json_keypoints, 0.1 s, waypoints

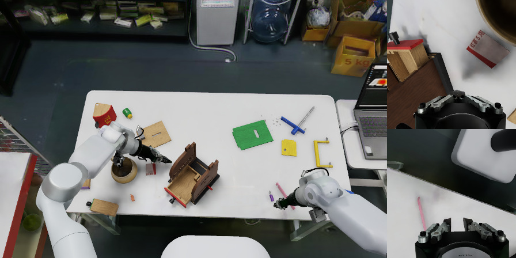R 381 -306 70, 9 26 -96, -39 90 21, 23. L 562 125 39, -2 -70 -71, 72 48 -50, 0. Camera 48 -13 1338, 46 3 -89, 3 -100 -2
{"right": {"points": [370.4, -337.2, 185.4, 389.6, -325.5, 65.5, 372.7, -286.7, 74.4]}, "left": {"points": [564.8, 209.4, 124.6, 569.1, 129.9, 34.3, 554.8, 120.2, 44.3]}}

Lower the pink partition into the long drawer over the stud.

{"right": {"points": [374.0, -367.3, 186.3, 396.2, -365.6, 66.4, 376.6, -326.1, 71.5]}, "left": {"points": [564.1, 209.9, 124.1, 569.6, 129.9, 34.2, 555.2, 120.2, 44.2]}}
